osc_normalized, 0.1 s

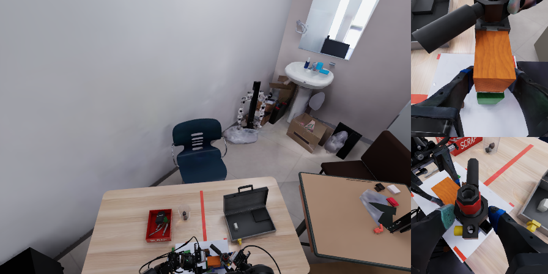R 163 -83 154, 60 62 -50, 71 -70 -1, 42. L 165 -14 100, 1 -91 -41, -100 -1 0, 38. Camera -103 26 1256, 70 -5 -71, -8 -100 -1

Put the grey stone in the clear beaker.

[0.000, -0.004, -0.006, 0.000, 0.000, 0.000, 0.39, 0.000, 0.000, 0.000, 0.000, 0.000, 0.000, 0.49]
